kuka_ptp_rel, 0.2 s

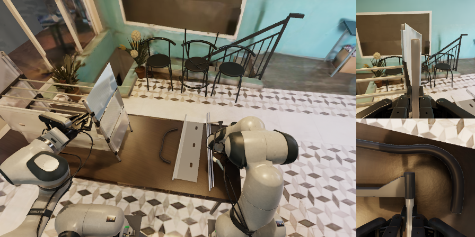R joints 7 22 -8 -140 15 165 68, 502 -332 14, 8 1 -100, -99 -12 -8, 12. L joints -1 -74 21 -168 -49 157 72, 393 383 525, 92 -31 -22, -32 -95 0, 14. Camera -97 -42 1116, 63 3 -78, 4 -100 0

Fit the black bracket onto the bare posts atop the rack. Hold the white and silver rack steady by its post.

R: PTP_REL {A1 1.14, A2 -2.36, A3 -1.21, A4 -0.73, A5 -1.21, A6 -1.67, A7 1.18}
R: GRIP(0.0)
L: PTP_REL {A1 0.05, A2 0.09, A3 -0.08, A4 0.08, A5 -0.02, A6 -0.07, A7 -0.04}
L: GRIP(0.4)
